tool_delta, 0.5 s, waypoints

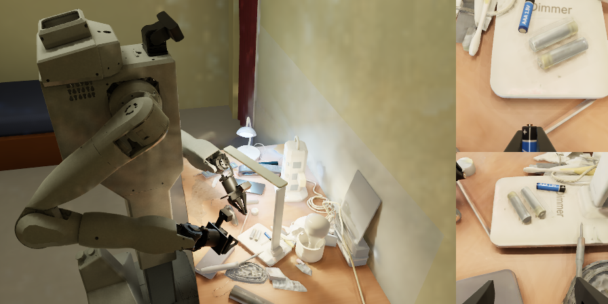R 8 1027 964, 62 58 53, 64 0 -77, 54. L 63 1071 1149, 46 70 -55, -75 -2 -66, 9. Camera 1141, 0 56 83, 100 0 0

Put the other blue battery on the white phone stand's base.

R500500500500500500501 L565513556495500510491
